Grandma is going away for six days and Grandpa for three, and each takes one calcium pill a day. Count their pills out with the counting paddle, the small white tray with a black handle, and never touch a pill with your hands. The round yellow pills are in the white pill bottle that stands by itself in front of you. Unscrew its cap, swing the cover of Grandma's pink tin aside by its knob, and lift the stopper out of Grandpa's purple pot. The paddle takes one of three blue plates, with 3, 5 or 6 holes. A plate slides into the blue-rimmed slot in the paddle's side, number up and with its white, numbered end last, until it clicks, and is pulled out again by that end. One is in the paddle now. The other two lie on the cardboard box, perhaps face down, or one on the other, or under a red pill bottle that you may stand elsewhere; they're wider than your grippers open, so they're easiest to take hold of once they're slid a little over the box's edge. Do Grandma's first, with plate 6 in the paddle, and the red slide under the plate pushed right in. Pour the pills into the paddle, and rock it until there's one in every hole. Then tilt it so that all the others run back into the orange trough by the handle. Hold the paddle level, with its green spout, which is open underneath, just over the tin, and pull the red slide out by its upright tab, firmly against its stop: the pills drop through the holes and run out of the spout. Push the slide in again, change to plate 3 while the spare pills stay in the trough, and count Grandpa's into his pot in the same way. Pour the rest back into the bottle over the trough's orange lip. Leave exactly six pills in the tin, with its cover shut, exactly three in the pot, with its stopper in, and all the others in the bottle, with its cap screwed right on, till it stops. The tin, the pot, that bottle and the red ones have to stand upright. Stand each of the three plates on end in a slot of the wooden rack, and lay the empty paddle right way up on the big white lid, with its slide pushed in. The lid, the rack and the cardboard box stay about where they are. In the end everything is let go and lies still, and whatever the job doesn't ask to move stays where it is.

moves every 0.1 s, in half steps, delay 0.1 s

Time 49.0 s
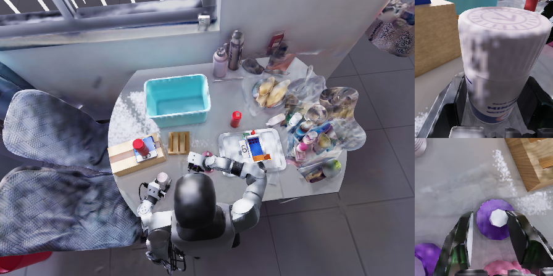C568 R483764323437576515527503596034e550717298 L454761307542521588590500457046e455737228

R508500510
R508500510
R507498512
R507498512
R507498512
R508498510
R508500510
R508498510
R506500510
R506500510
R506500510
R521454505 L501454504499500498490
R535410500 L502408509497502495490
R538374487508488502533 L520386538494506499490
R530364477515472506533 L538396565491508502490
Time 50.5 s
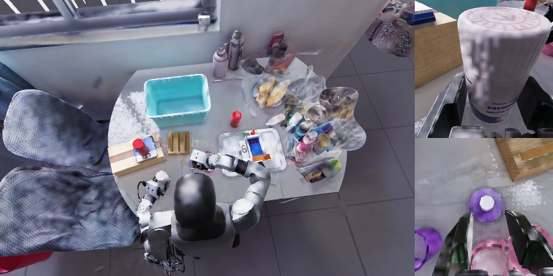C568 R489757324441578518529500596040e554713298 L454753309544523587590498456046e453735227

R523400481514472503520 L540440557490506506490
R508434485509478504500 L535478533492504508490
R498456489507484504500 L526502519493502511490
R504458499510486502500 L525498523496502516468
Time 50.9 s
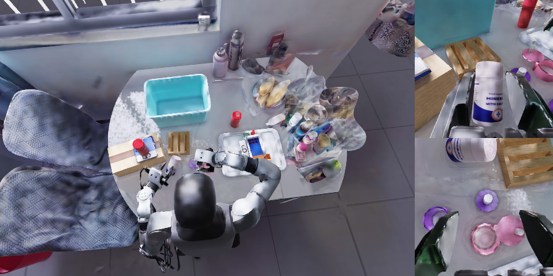C568 R494743321438578514516494599066e560703298 L460742317546528584588499452022e446737234

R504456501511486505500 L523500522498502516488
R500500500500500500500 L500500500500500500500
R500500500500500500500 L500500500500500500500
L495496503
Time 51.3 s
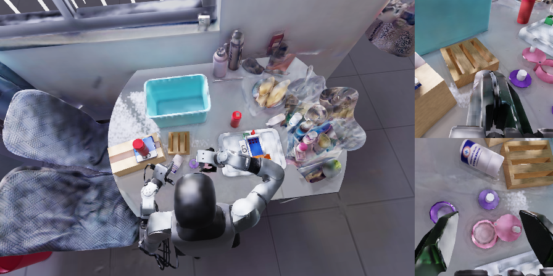C568 R495740319438577512510493599066e562700297 L463743320545532583587503452000e445738238

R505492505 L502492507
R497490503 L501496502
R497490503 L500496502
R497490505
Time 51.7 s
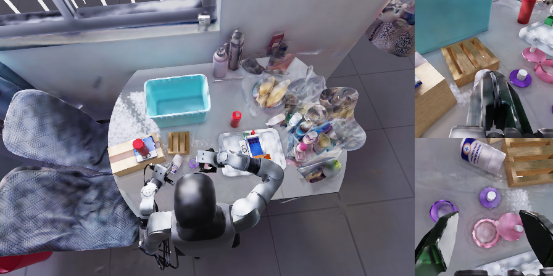C568 R495741319439578511510494599066e562701297 L463742320545532583587503452000e445738238

R497490505 L500496502
R497490505 L500496502
R497490505 L490498483490494508540
R497490505 L480498464478486513540
R497490505 L472496454470482515540
R497490505 L472494456468480515529
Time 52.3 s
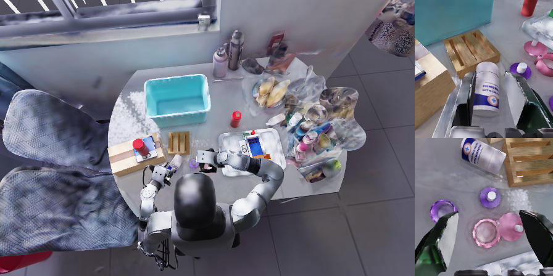C568 R495741319439578511510494599066e562701297 L461743316539541582590503456037e442736238

R497490505 L479484474463486509516
R497492505 L492468492463490501506
R497492503 L498466524462500497500
R497492503 L501480537455510497500e429396604
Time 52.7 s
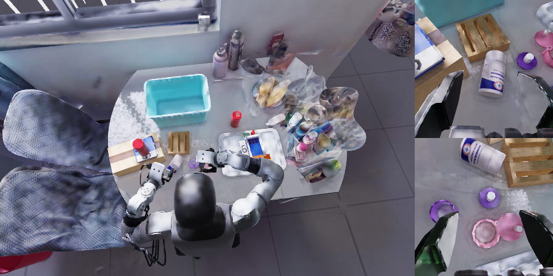C568 R495741319439578512510493599066e562701297 L457738315529558576593503463059e428727247

R497492503 L503488538466510494500e449402568
R497492503 L511512540468508496500
R497492503 L522528544471512501500
R497492503 L517550531470510515500
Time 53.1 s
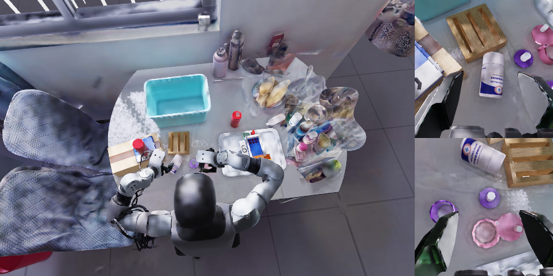C568 R495740319439578512510493599066e562701297 L459737322534572561589496454059e420714262

R499494504 L507572504468506521500
R500496502 L500564492476502521500e509494529
R500496502 L499542496486500517500e505490520
R499496504 L496530499492498515500
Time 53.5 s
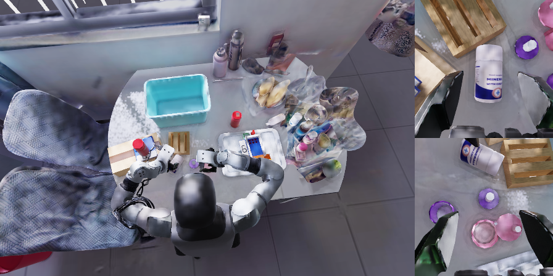C568 R495740320438578512510493599066e562701297 L462747323529584545586497449059e423712272

R498496501 L502522499494498509500
R498496501 L504514501497498505500
R498496501 L501506504499498504500
L500502508501498504500
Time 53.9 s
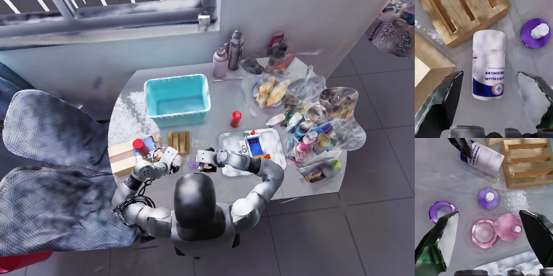C568 R495740320438578512510493599066e562700297 L462753320523589539586500449059e423712274

L500498510
L500498508501498502500e500488508
L500498508501498504500e500486508
L500500508
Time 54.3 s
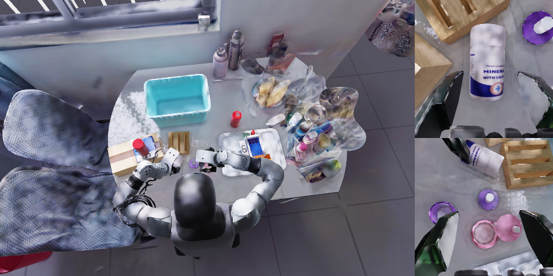C568 R495740320438577512510492599066e562700297 L462755320521590538586502449059e424713275

L502498509
L499492512
L498488516
L498488516
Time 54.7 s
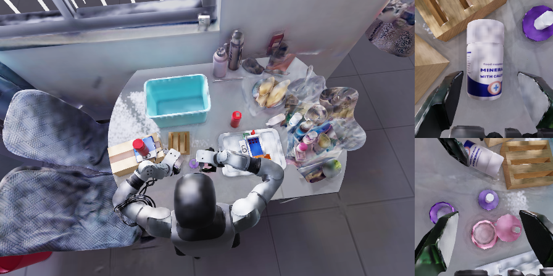C568 R495740320438577512510493599066e562700297 L463756319520591536586501448059e424712275

L498488516
L498486516506496499500
L496486516506496499500
L498486516504498499500
L498486516
L499486514
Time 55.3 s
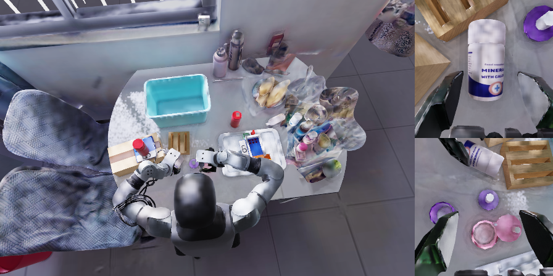C568 R495740320438577512510493599066e562700297 L462756319519591536586502449059e424712275

L499488514506498499500
L499486514506496499500
L499486514506496499500
L501486515505498497500
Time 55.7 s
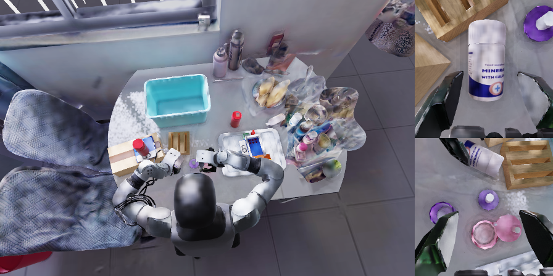C568 R495740320438577512510493599066e562700297 L462756319519591536586502449059e424712276

L501486515505498497500
L499488514506498499500
L496486516506498499500
L498486516506498499500
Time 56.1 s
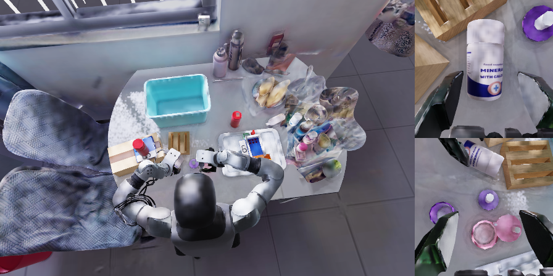C568 R495740320438577512510493599066e562700297 L463757319520591535586501449059e424712276

L498486516506498499500
L496486516506496499500
L496486516506498499500
L496486516506498499500
L496486516506498499500
L496486516506496499500
L496486516506496499500
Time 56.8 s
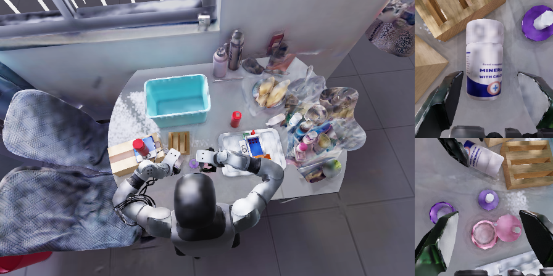C568 R495740320438577512510493599066e562700297 L463757319520591535586501448059e424712276

L497488512
L500492508504498501500
L500490510
L499488512
